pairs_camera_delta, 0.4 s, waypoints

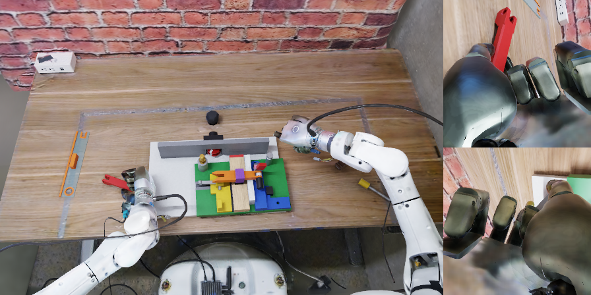R 215 -16 1143, -11 33 94, 72 67 -15, 32, tips 41 -139 240, 42 -181 240, 32 -140 150, 53 -143 142, 67 -149 120. L -314 128 1200, -75 7 66, 32 -83 45, 21, tips -5 151 236, -6 184 235, 4 149 142, 22 154 132, 41 162 118. Camera 1123, 0 -48 -88

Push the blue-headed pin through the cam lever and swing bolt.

R: position x=+38 y=+6 z=+69 rotation rx=+13.8 ry=+11.6 rz=-21.1 grip=+2 thumb thumb_x=+0 thumb_y=-1 thumb_z=+0 index index_x=+0 index_y=+1 index_z=+0 | L: position x=+0 y=+0 z=+0 rotation rx=+0.1 ry=+0.1 rz=+0.0 grip=-21 ring ring_x=+0 ring_y=+0 ring_z=+0
